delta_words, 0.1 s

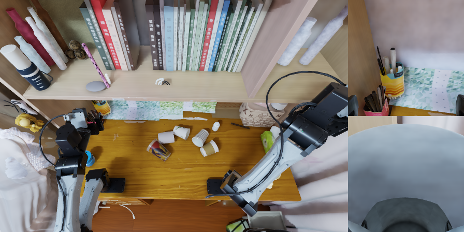R 509 406 281, 90 27 34, 35 0 -94, 68. L -376 612 395, -12 21 97, 99 0 13, 86. Camera 911, 1 84 54, 100 -1 0

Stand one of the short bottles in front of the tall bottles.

R left 2 up 8 away 8 tipnear 1 ccw 4 tipleft 1 close 41 L right 0 open 1
